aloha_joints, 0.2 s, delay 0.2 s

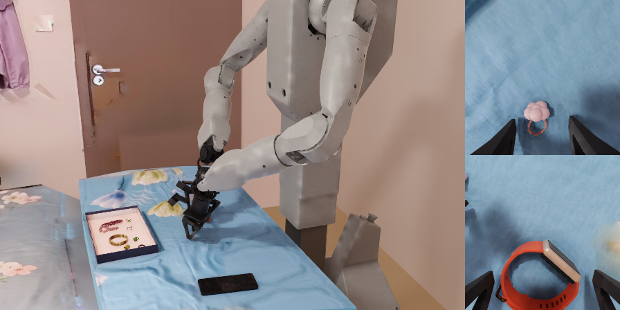R joints -32 -34 84 93 -93 -27 -53, 412 -26 36, 29 9 -95, 30 -96 0, 89. L joints 36 38 -84 -86 67 42 -18, 465 87 19, 21 -20 -96, -65 -76 1, 47. Torso joints -132. Base. Camera 885 1667 885, -31 -89 -34, -94 33 0
[0.624, 0.669, -1.459, -1.496, 1.171, 0.732, -0.323, 0.52, -0.553, -0.588, 1.466, 1.625, -1.625, -0.469, -0.928, 0.99, -0.132, 0.000, 0.000, 0.000]

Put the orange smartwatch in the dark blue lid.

[0.657, 0.662, -1.506, -1.477, 1.187, 0.696, -0.328, 0.53, -0.550, -0.578, 1.474, 1.598, -1.612, -0.461, -0.909, 1.00, -0.132, 0.000, 0.000, 0.000]
